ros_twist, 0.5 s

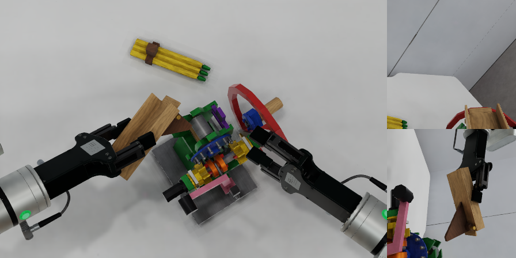R 329 -39 222, 68 72 -12, 17 0 99, 54. L 366 121 207, 45 -84 -30, -58 -53 62, 47. Camera 165 64 935, 27 -3 -96, -11 -99 0

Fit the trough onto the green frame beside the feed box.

right_twist: {linear: {x: 0.000, y: 0.000, z: 0.000}, angular: {x: 0.00, y: 0.00, z: 0.00}}
right_gripper: {position: 0.055}
left_twist: {linear: {x: -0.036, y: -0.001, z: -0.103}, angular: {x: 0.76, y: -0.77, z: -0.51}}
left_gripper: {position: 0.001}
